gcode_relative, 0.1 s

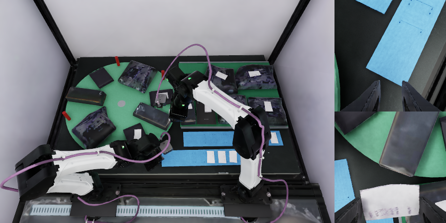R 296 -13 155, 3 29 -96, 99 -11 0, 56. L 139 44 70, 27 -49 -83, -88 -47 0, 22. Camera -166 -7 965, 51 2 -86, 2 -100 -2

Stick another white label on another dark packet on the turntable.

T1 G91 G1 X4.4 Y7.9 Z-1.5 A0.1 B-0.1 C-0.5 S50.6
T2 G91 G1 X0.8 Y5.4 Z5.6 A1.1 B0.4 C-0.1 S43.8
